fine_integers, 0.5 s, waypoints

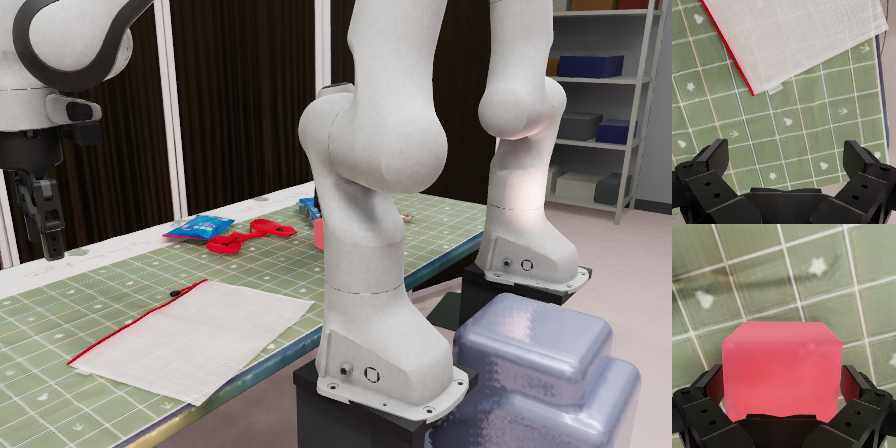R 375 -126 43, 0 0 -100, -97 24 0, 85. L 298 547 212, -1 -1 -100, -98 19 1, 85. Camera -446 832 467, 62 -72 -31, -76 -65 0
37461,-12614,4330,19347,-24744,-60,8492,29772,54729,21176,19872,-24187,33,8490

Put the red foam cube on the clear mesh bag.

37532,-12597,4365,19251,-24825,-58,4500,29816,54744,21267,19899,-24221,47,8489
